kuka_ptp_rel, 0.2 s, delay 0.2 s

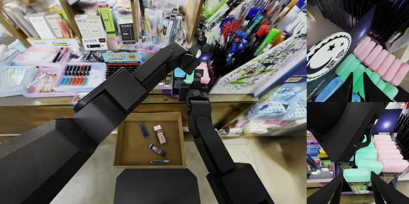R joints -2 2 21 -97 0 -23 30, 578 -127 422, 93 -4 -37, -4 -100 -1, 46. L joints 44 6 -47 56 28 -11 -52, 660 -147 435, 40 -52 -76, -79 -61 0, 17. Torso joints 0. Base. Camera 218 25 882, 50 0 -86, 0 -100 0

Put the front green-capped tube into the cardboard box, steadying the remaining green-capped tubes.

R: PTP_REL {A1 -0.26, A2 0.18, A3 0.00, A4 0.01, A5 -0.02, A6 -0.98, A7 0.09}
R: GRIP(39.7)
L: PTP_REL {A1 0.10, A2 0.02, A3 0.04, A4 -0.06, A5 0.05, A6 -0.03, A7 -0.05}
L: GRIP(16.5)
